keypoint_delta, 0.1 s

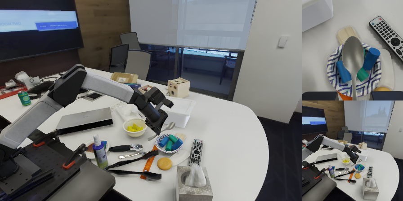R 17 513 630, 47 83 31, 57 -1 -82, 8. Camera 648, -1 46 89, 100 3 0

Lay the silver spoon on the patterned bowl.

R506535519485506499479506515
